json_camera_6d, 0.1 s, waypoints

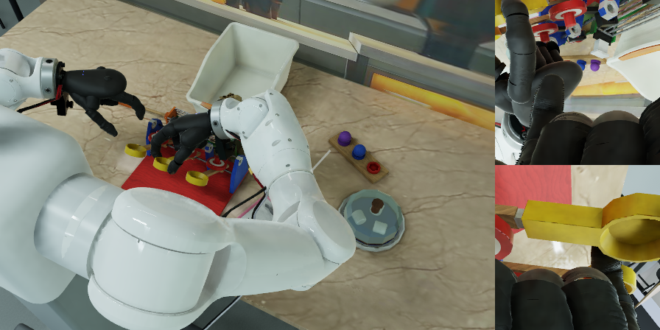R -170 -1 1030, -54 84 6, 59 42 -69, 43, tips -34 -116 198, -25 -170 192, -18 -125 116, -7 -127 104, 11 -118 94. L -254 -88 1013, 48 84 25, 80 -54 28, 50, tips -23 122 213, -17 177 196, -20 130 109, -8 128 98, 9 125 91. Camera 964, 0 -59 -81
{"right": {"position": [-0.170, -0.001, 1.030], "rotation": [0.609, 0.335, 0.719, 0.585, 0.422, -0.693], "gripper": 0.043, "thumb": [-0.034, -0.116, 0.198], "index": [-0.025, -0.170, 0.192], "middle": [-0.018, -0.125, 0.116], "ring": [-0.007, -0.127, 0.104], "little": [0.011, -0.118, 0.094]}, "left": {"position": [-0.254, -0.088, 1.013], "rotation": [-0.368, -0.064, 0.928, 0.796, -0.538, 0.279], "gripper": 0.050, "thumb": [-0.023, 0.122, 0.213], "index": [-0.017, 0.177, 0.196], "middle": [-0.020, 0.130, 0.109], "ring": [-0.008, 0.128, 0.098], "little": [0.009, 0.125, 0.091]}}

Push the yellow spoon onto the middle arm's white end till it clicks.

{"right": {"position": [-0.166, -0.002, 1.037], "rotation": [0.607, 0.346, 0.716, 0.588, 0.411, -0.697], "gripper": 0.028, "thumb": [-0.034, -0.116, 0.198], "index": [-0.025, -0.171, 0.192], "middle": [-0.018, -0.125, 0.116], "ring": [-0.007, -0.127, 0.104], "little": [0.011, -0.118, 0.094]}, "left": {"position": [-0.254, -0.088, 1.013], "rotation": [-0.368, -0.057, 0.928, 0.796, -0.536, 0.282], "gripper": 0.053, "thumb": [-0.022, 0.123, 0.212], "index": [-0.016, 0.176, 0.195], "middle": [-0.020, 0.130, 0.109], "ring": [-0.008, 0.128, 0.098], "little": [0.009, 0.125, 0.091]}}
